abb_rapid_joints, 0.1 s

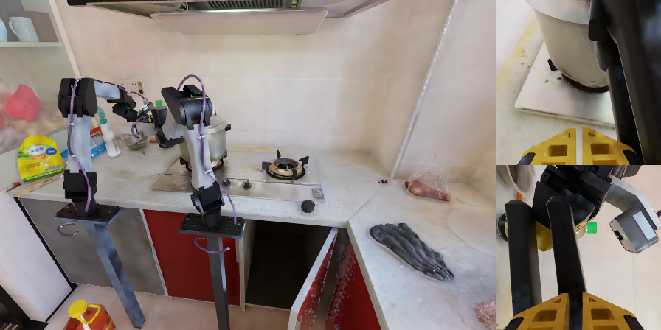R joints 47 95 47 45 12 -89, 360 101 236, 82 57 -5, 5 3 100, 6. L joints 9 117 102 -71 58 87, 420 159 195, 17 -83 -53, -98 -19 -2, 0. Camera -529 -425 542, 87 12 -48, 14 -99 0
T_ROB_R: MoveAbsJ [46.5,95.5,47.0,45.4,12.1,-89.1], vmax, fine, tool0;
T_ROB_R: g_MoveTo 5.7;
T_ROB_L: MoveAbsJ [9.4,117.3,102.0,-71.3,57.8,87.2], vmax, fine, tool0;
T_ROB_L: g_MoveTo 0.0;

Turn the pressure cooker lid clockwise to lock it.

T_ROB_R: MoveAbsJ [45.2,97.4,49.0,43.4,11.9,-90.0], vmax, fine, tool0;
T_ROB_R: g_MoveTo 4.9;
T_ROB_L: MoveAbsJ [9.1,117.1,101.7,-75.4,57.7,86.7], vmax, fine, tool0;
